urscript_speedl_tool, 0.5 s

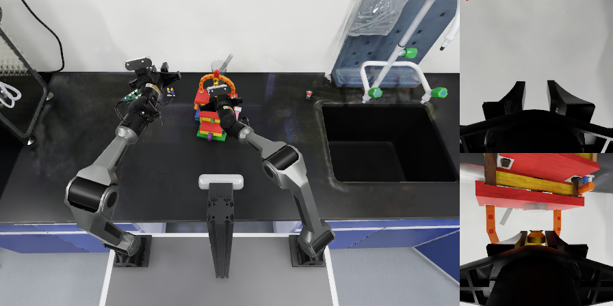R -37 853 755, -25 32 91, -97 -1 -26, 25. L -217 659 695, 3 23 97, -97 25 -3, 30. Camera 1038, 2 87 50, 100 -2 0

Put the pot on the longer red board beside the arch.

speedl(in_tool([0.000, 0.001, 0.000, 0.00, 0.00, 0.00]), a=5) # right
rq_move(255) # right
speedl(in_tool([0.000, 0.000, 0.000, 0.00, 0.00, 0.00]), a=5) # left
rq_move(166) # left
